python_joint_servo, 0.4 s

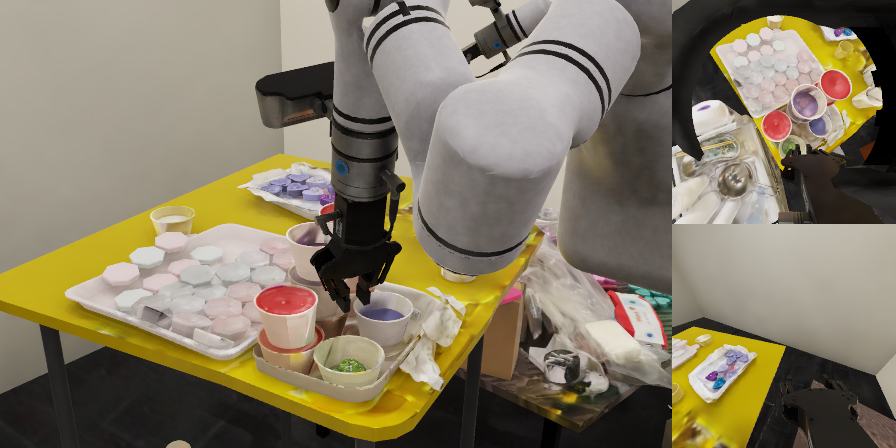R joints 23 83 -52 -56 -107 -71 124, 528 -429 154, 78 29 -55, 36 -93 2, 62. L joints -4 -69 72 132 93 105 -193, 214 277 101, 19 -20 -96, -46 -88 10, 19. Camera -139 820 462, 52 -75 -40, -82 -57 0
right.servo_j([0.408, 1.457, -0.903, -0.980, -1.872, -1.237, 2.171])
right.gripper.move(0.062)
left.servo_j([-0.072, -1.202, 1.265, 2.301, 1.626, 1.825, -3.368])
left.gripper.move(0.019)

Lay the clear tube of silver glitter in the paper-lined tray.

left.servo_j([-0.690, -1.109, 1.552, 2.311, 1.469, 1.891, -3.983])
left.gripper.move(0.016)
